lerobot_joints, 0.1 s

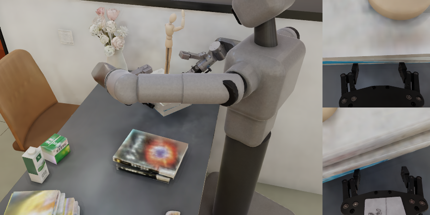R joints 6 45 -19 -117 24 43 35, 408 -99 85, 43 67 -61, 84 -55 0, 70. L joints -93 41 118 -74 -54 -7 -64, 432 103 94, -18 -65 -74, -96 28 -1, 70. Camera -317 921 892, 50 -62 -60, -78 -63 0
{"right_j1.pos": 5.9, "right_j2.pos": 45.1, "right_j3.pos": -19.4, "right_j4.pos": -116.5, "right_j5.pos": 24.1, "right_j6.pos": 43.3, "right_j7.pos": 35.4, "right_grip.pos": 100, "left_j1.pos": -92.9, "left_j2.pos": 41.4, "left_j3.pos": 117.6, "left_j4.pos": -74.2, "left_j5.pos": -53.6, "left_j6.pos": -6.8, "left_j7.pos": -64.0, "left_grip.pos": 100}

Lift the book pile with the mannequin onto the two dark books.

{"right_j1.pos": 8.0, "right_j2.pos": 43.2, "right_j3.pos": -21.4, "right_j4.pos": -117.6, "right_j5.pos": 24.4, "right_j6.pos": 41.9, "right_j7.pos": 37.3, "right_grip.pos": 100, "left_j1.pos": -93.6, "left_j2.pos": 44.0, "left_j3.pos": 117.0, "left_j4.pos": -79.4, "left_j5.pos": -54.4, "left_j6.pos": -6.8, "left_j7.pos": -62.9, "left_grip.pos": 100}
